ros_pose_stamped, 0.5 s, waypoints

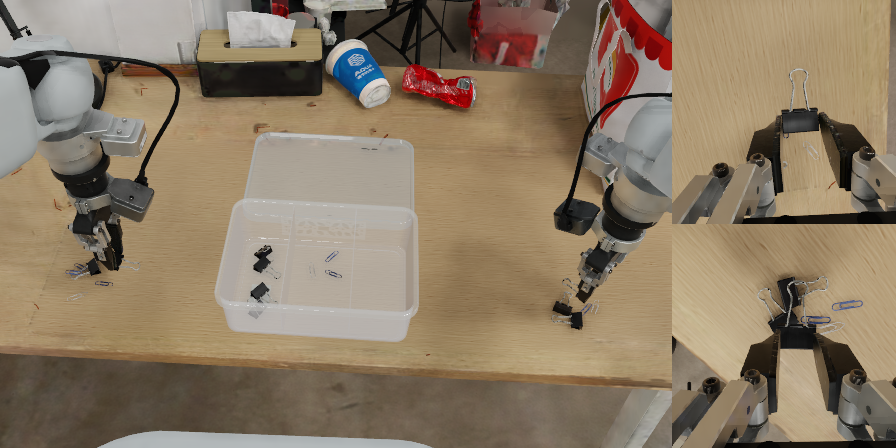R 599 -355 65, 3 0 -100, 75 -66 2, 24. L 611 305 87, -1 0 -100, -100 9 1, 24. Camera 8 -15 865, 66 1 -75, 4 -100 1
right_pose: {position: {x: 0.5991, y: -0.3548, z: 0.0654}, orientation: {x: 0.910, y: 0.415, z: 0.015, w: 0.005}}
right_gripper: {position: 0.0239}
left_pose: {position: {x: 0.6113, y: 0.3047, z: 0.0868}, orientation: {x: 0.674, y: -0.739, z: -0.004, w: 0.001}}
left_gripper: {position: 0.0240}

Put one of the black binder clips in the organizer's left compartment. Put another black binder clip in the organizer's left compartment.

right_pose: {position: {x: 0.6057, y: -0.2701, z: 0.0893}, orientation: {x: 0.905, y: 0.420, z: 0.070, w: 0.011}}
right_gripper: {position: 0.0000}
left_pose: {position: {x: 0.5925, y: 0.1415, z: 0.1232}, orientation: {x: 0.689, y: -0.725, z: 0.002, w: -0.001}}
left_gripper: {position: 0.0000}
